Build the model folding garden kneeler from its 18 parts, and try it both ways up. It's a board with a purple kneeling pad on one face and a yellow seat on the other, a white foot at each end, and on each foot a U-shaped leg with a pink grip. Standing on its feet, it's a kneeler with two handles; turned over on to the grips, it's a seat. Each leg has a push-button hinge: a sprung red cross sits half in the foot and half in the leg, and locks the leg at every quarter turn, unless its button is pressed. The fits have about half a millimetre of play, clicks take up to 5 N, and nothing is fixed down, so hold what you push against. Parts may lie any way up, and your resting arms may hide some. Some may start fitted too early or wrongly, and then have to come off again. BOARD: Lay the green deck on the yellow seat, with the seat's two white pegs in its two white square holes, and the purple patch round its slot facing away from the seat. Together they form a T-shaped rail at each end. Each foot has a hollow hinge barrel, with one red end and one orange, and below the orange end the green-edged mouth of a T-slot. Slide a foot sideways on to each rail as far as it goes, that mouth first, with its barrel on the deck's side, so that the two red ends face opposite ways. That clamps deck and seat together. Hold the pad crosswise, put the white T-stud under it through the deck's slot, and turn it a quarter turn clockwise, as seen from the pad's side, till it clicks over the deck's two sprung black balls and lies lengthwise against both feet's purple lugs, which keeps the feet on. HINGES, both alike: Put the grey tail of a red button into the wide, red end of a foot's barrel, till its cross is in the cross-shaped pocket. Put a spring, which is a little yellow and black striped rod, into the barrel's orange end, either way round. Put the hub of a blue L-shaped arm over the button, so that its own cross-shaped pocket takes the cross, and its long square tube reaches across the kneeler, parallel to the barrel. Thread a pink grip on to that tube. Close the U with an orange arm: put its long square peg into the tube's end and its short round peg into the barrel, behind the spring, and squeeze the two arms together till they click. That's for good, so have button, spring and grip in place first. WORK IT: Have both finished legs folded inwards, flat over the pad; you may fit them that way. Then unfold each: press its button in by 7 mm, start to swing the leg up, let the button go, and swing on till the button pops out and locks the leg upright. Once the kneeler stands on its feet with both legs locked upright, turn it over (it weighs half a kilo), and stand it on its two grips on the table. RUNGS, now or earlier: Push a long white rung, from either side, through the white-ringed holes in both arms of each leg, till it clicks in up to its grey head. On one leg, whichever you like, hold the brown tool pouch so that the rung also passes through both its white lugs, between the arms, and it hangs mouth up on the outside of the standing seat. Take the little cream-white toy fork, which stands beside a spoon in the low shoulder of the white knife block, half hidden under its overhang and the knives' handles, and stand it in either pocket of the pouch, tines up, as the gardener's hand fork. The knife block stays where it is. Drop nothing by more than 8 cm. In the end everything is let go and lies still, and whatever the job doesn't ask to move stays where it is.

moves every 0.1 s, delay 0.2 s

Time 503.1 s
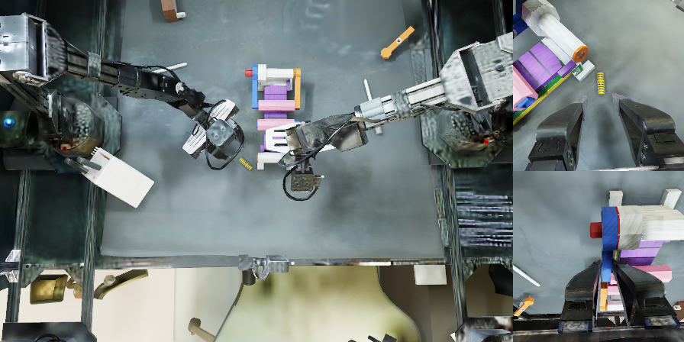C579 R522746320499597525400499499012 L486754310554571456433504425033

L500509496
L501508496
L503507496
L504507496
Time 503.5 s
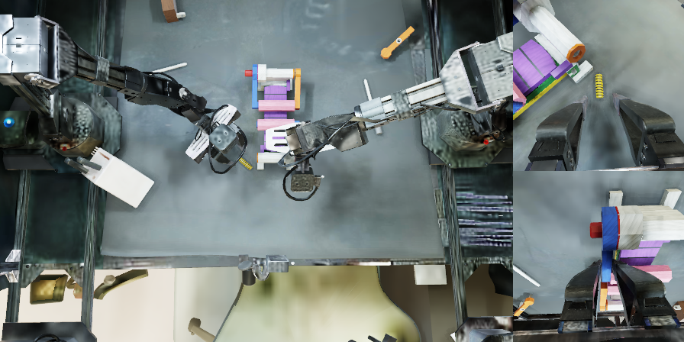C579 R522746320499597525400499499012 L486757309554571456435502424033

L504505497
L503503498
L503502500
L501501500
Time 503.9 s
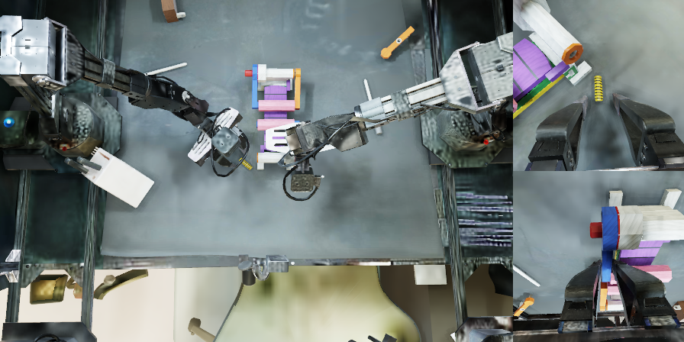C579 R522746320499597525400499499012 L487759308554572456435502424033

hold
L500501500501500500467
L500501500501500500467
L500501499500501499481
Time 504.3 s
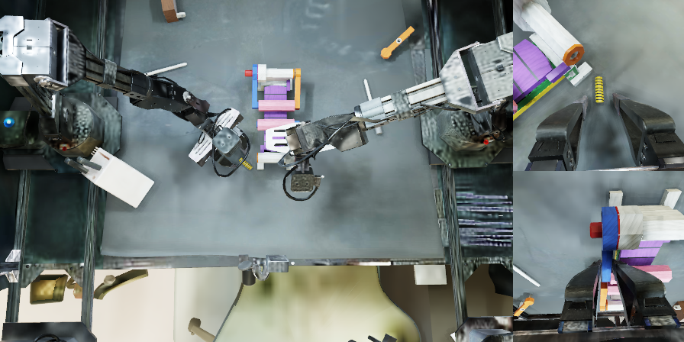C579 R522746320499597525400499499012 L488759307554571456435502424026

L500501500500501500491
L499501500500500500492
L499501501500499500492
hold
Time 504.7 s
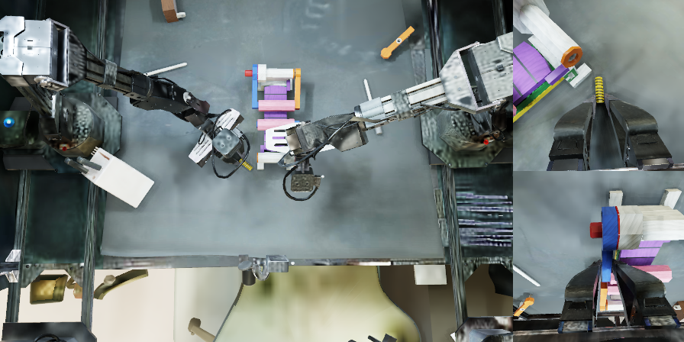C579 R522746320499597525400499499012 L488759307554571455434503425010

hold
L498502500
L498501500
hold
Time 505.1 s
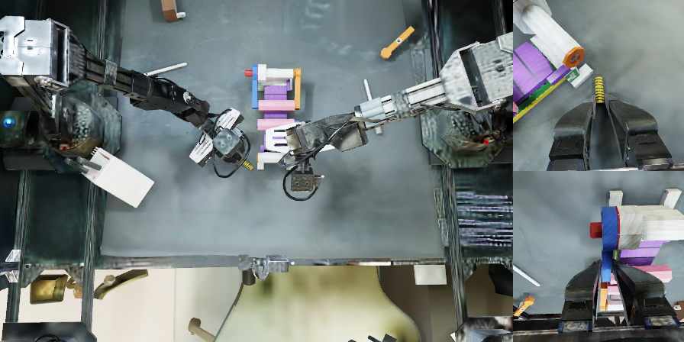C579 R522746320499597525400499499012 L488759307555571456435503424010

hold
hold
L499494500
L499489500
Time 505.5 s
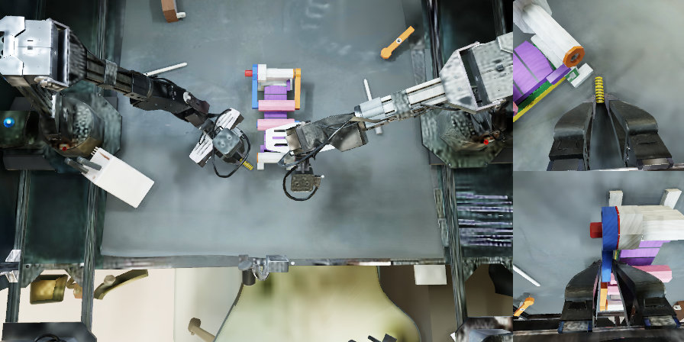C579 R522746320499597525400499499012 L488759307555571456435503424010

L494473500
L490460500
L481449500500499498492
L473446500500497499492
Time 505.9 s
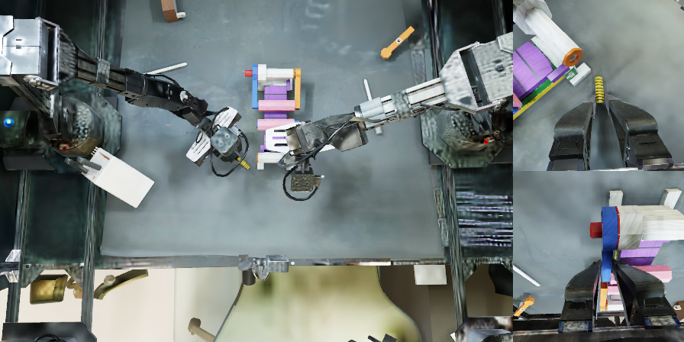C579 R522746320499597525400499499012 L486755307554572456435502424010

L468444499501493499492
L467444497502490500492
L468447495502487500492
L470450496503485500492
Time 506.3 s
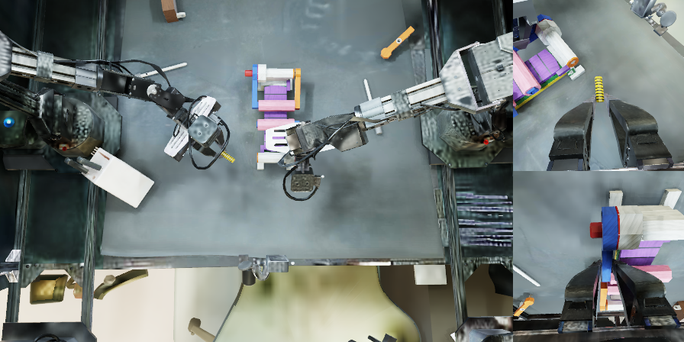C579 R522746320499597525400499499012 L476736307557572460442499418010

L478462497503483500492
L487471497504483499492
L501487496504482499492
L512497495504482499492
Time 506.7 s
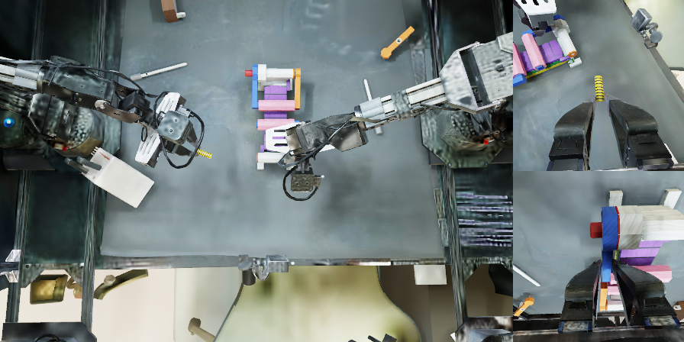C579 R522746320499597525400499499012 L465722305561574473463496407010

L523511495503484499492
L529520495503487498492
L529520496502489498492
L529522495502493498492
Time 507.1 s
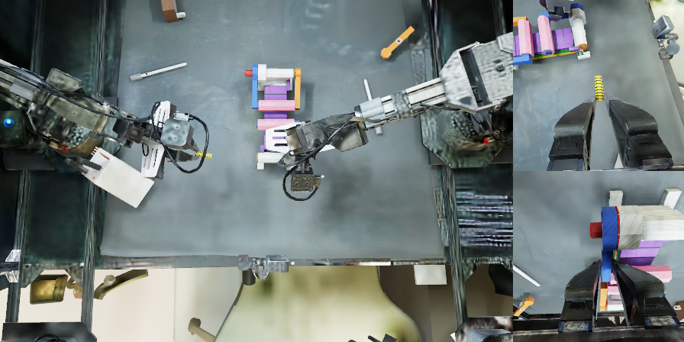C579 R522746320499597525400499499012 L466725303563577489487497401010

L529522494501496498492
L529521494501498497492
L524515495500499497492
L523510497
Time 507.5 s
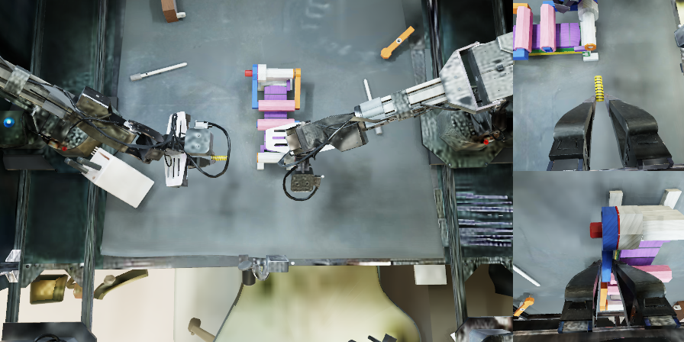C579 R522746320499597525400499499012 L474735303564577498498499400010

L523507500
L522504501
L520502500
L517501500
